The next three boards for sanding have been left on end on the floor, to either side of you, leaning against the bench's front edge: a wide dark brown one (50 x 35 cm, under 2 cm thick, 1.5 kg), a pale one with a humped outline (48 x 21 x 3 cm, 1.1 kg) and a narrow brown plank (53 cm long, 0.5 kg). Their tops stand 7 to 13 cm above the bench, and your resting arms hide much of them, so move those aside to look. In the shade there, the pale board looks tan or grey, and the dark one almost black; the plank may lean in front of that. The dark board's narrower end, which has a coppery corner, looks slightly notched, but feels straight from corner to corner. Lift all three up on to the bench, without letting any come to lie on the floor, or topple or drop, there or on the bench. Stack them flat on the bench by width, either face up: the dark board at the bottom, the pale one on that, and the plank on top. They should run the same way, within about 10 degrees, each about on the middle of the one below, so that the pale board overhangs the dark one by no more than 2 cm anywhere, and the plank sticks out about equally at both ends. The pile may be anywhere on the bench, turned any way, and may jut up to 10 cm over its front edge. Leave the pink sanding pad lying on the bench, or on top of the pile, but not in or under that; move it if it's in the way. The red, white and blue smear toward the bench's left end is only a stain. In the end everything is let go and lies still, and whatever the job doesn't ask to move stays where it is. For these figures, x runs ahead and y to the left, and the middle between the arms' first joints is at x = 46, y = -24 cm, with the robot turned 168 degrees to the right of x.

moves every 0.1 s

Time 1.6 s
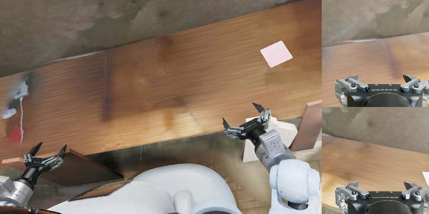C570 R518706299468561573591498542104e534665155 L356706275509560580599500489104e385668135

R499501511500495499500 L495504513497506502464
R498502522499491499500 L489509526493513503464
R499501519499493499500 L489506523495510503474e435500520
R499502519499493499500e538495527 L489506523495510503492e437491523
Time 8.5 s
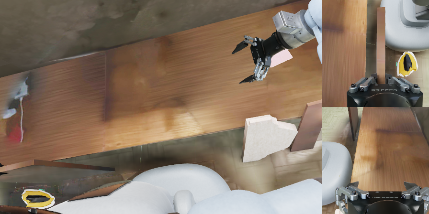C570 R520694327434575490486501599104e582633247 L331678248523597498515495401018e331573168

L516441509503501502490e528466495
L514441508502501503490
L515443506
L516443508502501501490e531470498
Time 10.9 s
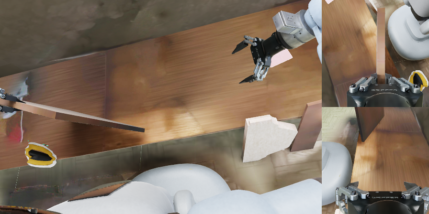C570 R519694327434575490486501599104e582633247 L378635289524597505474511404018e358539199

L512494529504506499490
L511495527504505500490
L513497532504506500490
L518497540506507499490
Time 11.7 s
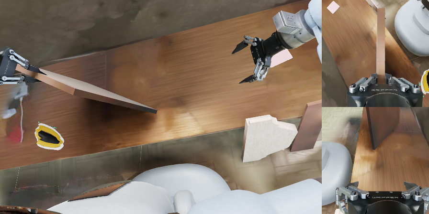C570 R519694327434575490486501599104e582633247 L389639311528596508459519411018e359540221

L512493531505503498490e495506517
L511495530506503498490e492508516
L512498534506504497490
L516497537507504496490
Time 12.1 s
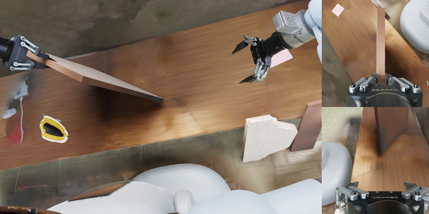C570 R519694327434575490486501599104e582633247 L394641322531595510455524414018e357543229

L510500526510504496490
L503506515512503495490
L495510495511501494490e466513475
L491511481511501494490e459517462
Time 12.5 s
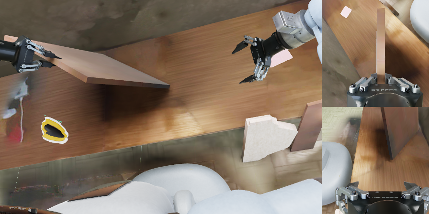C570 R519694327434575490486501599104e582633247 L392648324536591521454537419018e350547227

L491509479510501494490
L494507480510500493490
L493507480511500494490
L492508480511500494490
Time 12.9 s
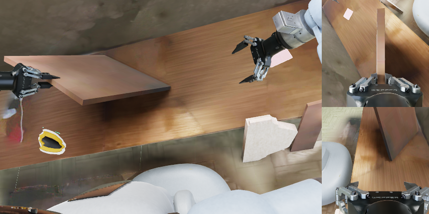C570 R519694327434575490486501599104e582633247 L386657313542585531456549424018e336555212

L496502489508500495490e475525469
L497502490508500495490e474530469
L494506486510500495490
L492511483510499493490
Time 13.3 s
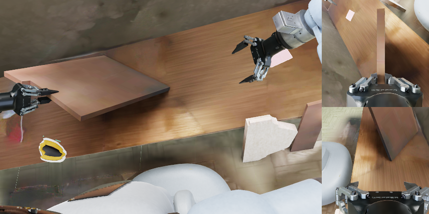C570 R519694327434575490486501599104e582633247 L383663306545581537458556428018e326565200

L497503491508500495490
L497505490508500495490
L494511486509500495490
L492515483510499494490
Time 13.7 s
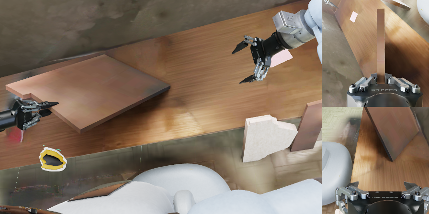C570 R519694327434575490486501599104e582633247 L378672298550574545462566435018e322575187

L496507490507500495490e500511480
L496509491506500495490e500509485
L494514488509500495490
L493519484509499494490
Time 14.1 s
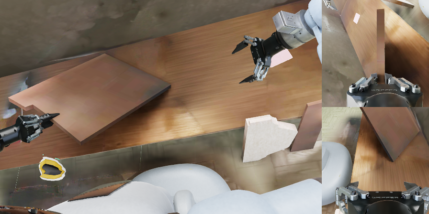C570 R519694327434575490486501599104e582633247 L374680291554567551465573441018e322578181

L496511490506499496490
L496512492506499496490
L494518489508500495490
L492522488508500494490
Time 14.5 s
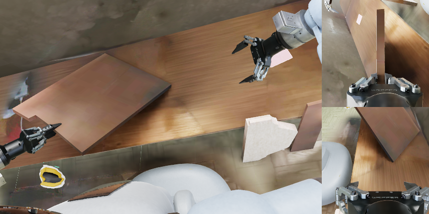C570 R519694327434575490486501599104e582633247 L371689285557559556469580448018e321581180

L495514493506499496490
L497511495505499497490
L497511495505500497490
L497510496505500497490
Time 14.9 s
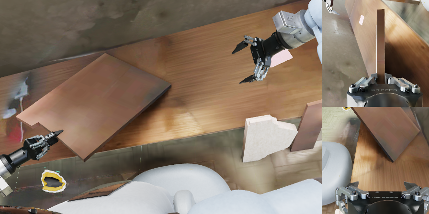C570 R519694327434575490486501599104e582633247 L369696281560554560472584453018e319585182

L498508498504499497490
L499506499504499498490e496505508
L499504500503500498490e497503507
L499502501
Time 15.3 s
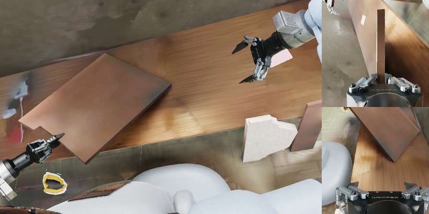C570 R519694327434575490486501599104e582633247 L368699280560550562475586455018e318587184

L499501501503500499490
L500502500503500499490
L500501500
L500501501502500499490
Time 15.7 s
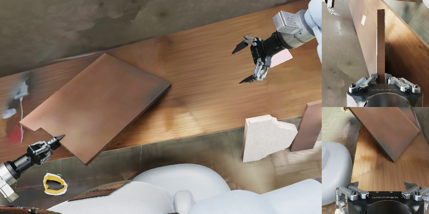C570 R519694327434575490486501599104e582633247 L368701279561549563475587457018e317588185

hold
L500498502
L501497503
L501497503
L501497503
L501497503
L501497503
L501497502
L501497502
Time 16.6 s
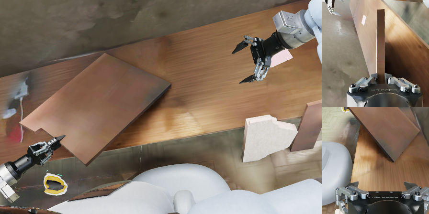C570 R519694327434575490486501599104e582633247 L367702278561548563476587457018e317589185

L505510496504500497507
L509522489507499495500
L512531482506499494500
L508521486502500496507
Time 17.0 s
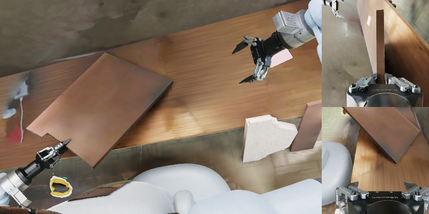C570 R519694327434575490486501599104e582633247 L370709275563538568481592465019e313599188

L512520486501500497500
L517522485504499496500
L524529481504499495500
L516519486501501497500
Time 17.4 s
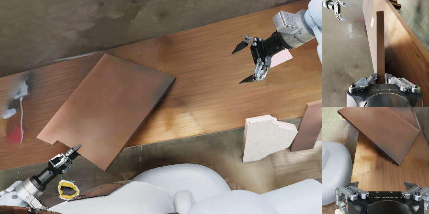C570 R519694327434575490486501599104e582633247 L377718271564531571487595470019e311611191

L517517487500501497500
L521520488503499497500
L530525485503499496500
L520516487
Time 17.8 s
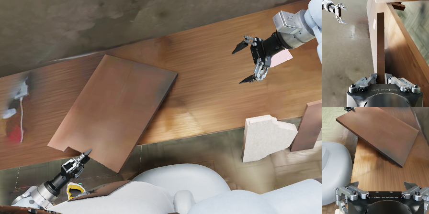C570 R519694327434575490486501599104e582633247 L385725268564525573491596474019e311622193

L521515489501501498500
L526518491503500498500
L535521489503500497500
L522513490
